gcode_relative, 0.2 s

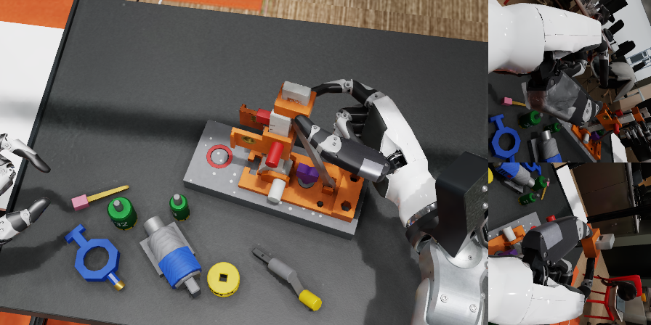R 408 -53 214, 20 97 12, 97 -18 -13, 29, tips 11 81 183, 0 125 182, -11 82 116, -28 85 117, -46 87 119. L 280 190 220, 21 -97 -9, -91 -16 -37, 24, tips 6 -83 183, -4 -125 180, -16 -84 118, -33 -83 117, -51 -87 118. Camera 93 -33 765, 40 6 -91, 14 -99 0

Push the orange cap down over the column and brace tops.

T1 G91 G1 X0.1 Y0.7 Z0.3 A0.1 B0.0 C-0.2 S0.0
T2 G91 G1 X0.0 Y0.0 Z0.0 A0.0 B0.0 C0.0 S28.0
